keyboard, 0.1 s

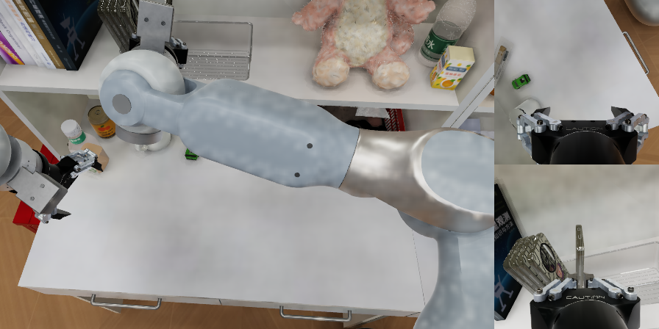R -156 475 534, -12 49 86, 96 27 -2, 12. L -317 650 296, 6 96 26, -55 25 -80, 101. Camera 922, 0 88 48, 100 0 0

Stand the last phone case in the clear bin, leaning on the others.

R> a5 r1 s2 q4 z10
